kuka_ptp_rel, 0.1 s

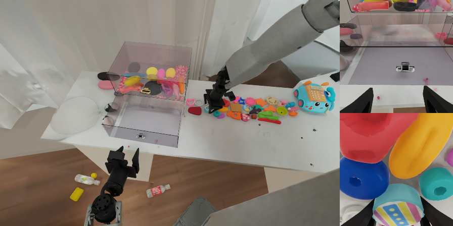R joints 59 -118 -1 98 117 12 -19, 413 -498 13, 10 14 -98, -84 54 0, 48. L joints -3 26 -34 -110 15 16 16, 473 -58 104, 56 -79 -25, -81 -58 1, 61. Torso joints -401. Base. Head -45 55. Camera 186 4 718, 41 -39 -82, -70 -71 0

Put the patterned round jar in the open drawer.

R: PTP_REL {A1 0.05, A2 -0.08, A3 0.04, A4 0.01, A5 -0.09, A6 -0.04, A7 0.03}
R: GRIP(41.2)
L: GRIP(62.7)
